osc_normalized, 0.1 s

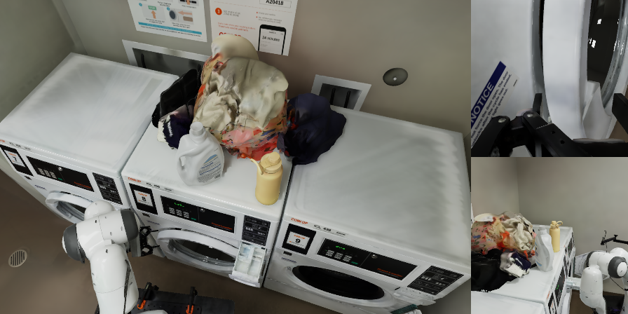R 447 115 -413, 45 -67 -59, -88 -23 -41, 72. Camera -42 -334 1077, 57 5 -82, 9 -100 0

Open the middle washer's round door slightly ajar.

[0.002, 0.001, -0.001, 0.000, 0.000, 0.000, -0.63]
